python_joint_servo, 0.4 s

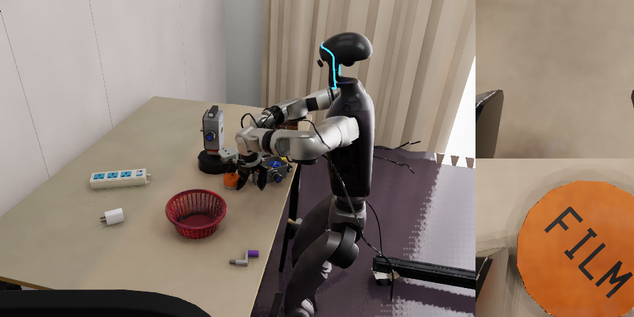R joints -85 1 67 50 81 55 -10, 325 108 14, 30 34 -89, 74 -67 0, 65. L joints -83 92 -82 -14 -21 -2 -70, 226 203 97, -2 -22 -98, -91 40 -7, 69. Camera -97 1120 756, 32 -80 -51, -93 -37 0
right.servo_j([-1.475, 0.025, 1.176, 0.875, 1.407, 0.952, -0.183])
right.gripper.move(0.065)
left.servo_j([-1.447, 1.605, -1.435, -0.249, -0.361, -0.030, -1.214])
left.gripper.move(0.069)

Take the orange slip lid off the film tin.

right.servo_j([-1.463, -0.057, 1.105, 0.712, 1.497, 1.025, -0.329])
right.gripper.move(0.066)
left.gripper.move(0.068)
